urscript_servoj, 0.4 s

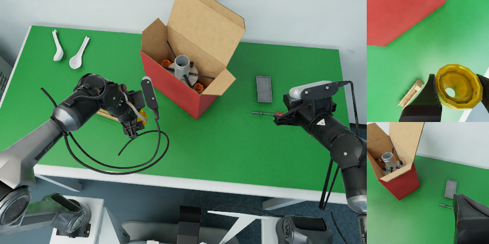R joints 0 56 -44 31 33 -38, 295 -243 254, 78 27 -57, 32 -95 0, 0. L joints -25 83 -60 -7 57 47, 266 146 149, 18 -20 -96, -94 -33 -10, 58. Camera -30 1 861, 38 2 -93, 7 -100 0
servoj([-0.0032, 0.9744, -0.7705, 0.5430, 0.5767, -0.6560]) # right
rq_move(255) # right
servoj([-0.4446, 1.4425, -1.0504, -0.1156, 0.9871, 0.8137]) # left
rq_move(106) # left

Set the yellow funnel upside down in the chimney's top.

servoj([-0.3924, 1.4876, -1.2318, -0.2757, 0.8956, 0.7386]) # left
rq_move(211) # left
